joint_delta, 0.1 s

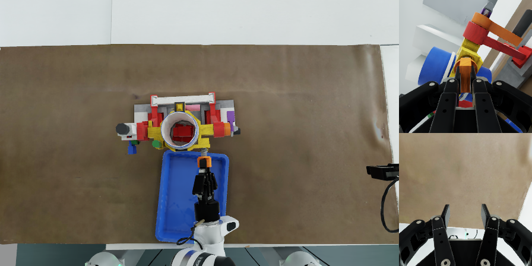R joints -1 -24 -6 -121 -2 98 -8, 429 -454 306, 0 0 -100, 9 -100 0, 54. L joints -63 7 -8 -135 108 101 -80, 444 -11 194, 100 5 0, 2 -42 -91, 14. Camera 459 2 858, 12 0 -99, -1 -100 0

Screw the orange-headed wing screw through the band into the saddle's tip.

R500500500500500500500501 L501500502502502500501486
